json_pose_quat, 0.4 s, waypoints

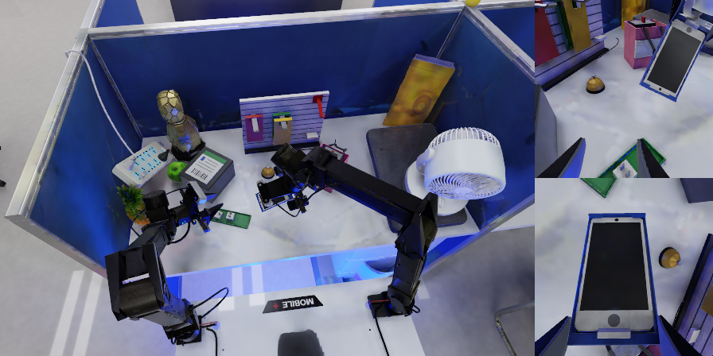R 326 -16 185, 33 17 -93, 90 24 37, 64. L 338 201 141, 46 -85 -25, -88 -47 0, 40. Camera -131 96 939, 56 -7 -83, -12 -99 0
{"right": {"position": [0.326, -0.016, 0.185], "rotation": [0.084, 0.590, 0.784, 0.171], "gripper": 0.064}, "left": {"position": [0.338, 0.201, 0.141], "rotation": [0.314, 0.676, -0.406, 0.528], "gripper": 0.040}}

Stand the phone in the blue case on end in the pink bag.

{"right": {"position": [0.374, -0.108, 0.244], "rotation": [0.283, 0.473, 0.833, 0.052], "gripper": 0.023}, "left": {"position": [0.338, 0.200, 0.141], "rotation": [0.316, 0.676, -0.410, 0.524]}}
